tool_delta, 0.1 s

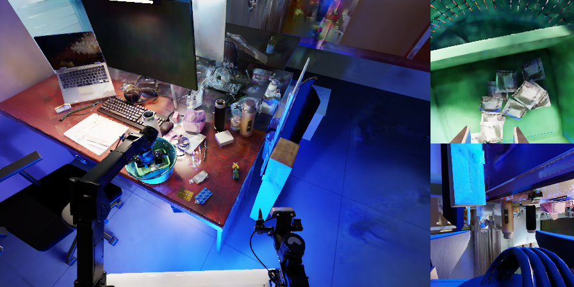R 223 751 303, -4 27 96, -100 -4 -3, 88. L -285 772 532, -9 96 28, 96 1 26, 30. Camera 839, 1 76 65, 100 -1 0

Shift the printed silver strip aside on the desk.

R500500500500500500501 L504503481500500501504
